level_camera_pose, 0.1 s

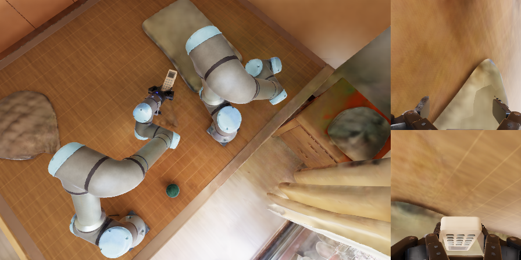R -162 1044 506, 23 65 72, -95 0 30, 51. L 170 1082 572, -69 71 11, -72 -69 -8, 87. Camera 1141, 0 97 25, 100 0 0
R460761376523565572405500530051 L542771393431571511428431492087

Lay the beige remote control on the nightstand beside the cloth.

R460761376523565572405500530011 L541765392452587492422453459088
